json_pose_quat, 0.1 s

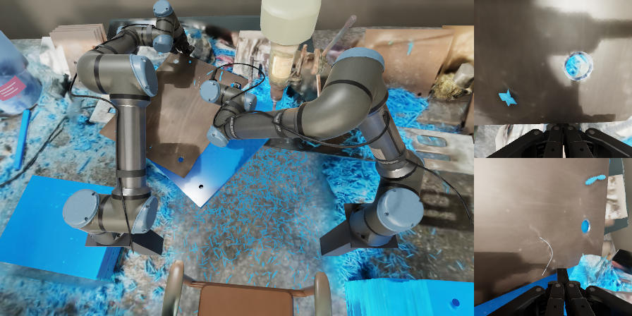R 560 9 39, 56 -29 -78, 68 -37 63, 0. L 863 273 12, 21 -11 -97, 47 88 0, 1. Camera -228 -15 1005, 45 2 -89, 1 -100 -2
{"right": {"position": [0.560, 0.009, 0.039], "rotation": [0.283, 0.810, 0.483, 0.174], "gripper": 0.000}, "left": {"position": [0.863, 0.273, 0.012], "rotation": [0.115, 0.241, 0.963, -0.028], "gripper": 0.001}}

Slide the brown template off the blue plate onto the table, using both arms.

{"right": {"position": [0.562, 0.011, 0.035], "rotation": [0.286, 0.805, 0.490, 0.173]}, "left": {"position": [0.863, 0.281, 0.014], "rotation": [0.116, 0.235, 0.965, -0.029], "gripper": 0.000}}
